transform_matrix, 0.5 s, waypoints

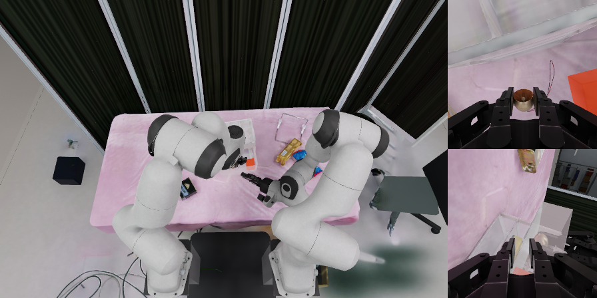R 381 -77 136, 55 76 -33, -4 42 91, 19. L 438 -16 156, 8 2 -100, -15 -99 -3, 25. Camera -181 -4 1350, 51 2 -86, 0 -100 -3
right matrix: -0.831 -0.040 0.555 0.381 0.490 0.418 0.765 -0.077 -0.262 0.908 -0.328 0.136; gripper: 0.019
left matrix: 0.985 -0.152 0.082 0.438 -0.154 -0.988 0.018 -0.016 0.078 -0.030 -0.996 0.156; gripper: 0.025

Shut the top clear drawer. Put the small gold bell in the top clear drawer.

right matrix: -0.831 -0.040 0.554 0.381 0.490 0.418 0.765 -0.078 -0.262 0.907 -0.328 0.136; gripper: 0.000
left matrix: 0.985 -0.151 0.084 0.439 -0.153 -0.988 0.016 -0.015 0.080 -0.028 -0.996 0.150; gripper: 0.039
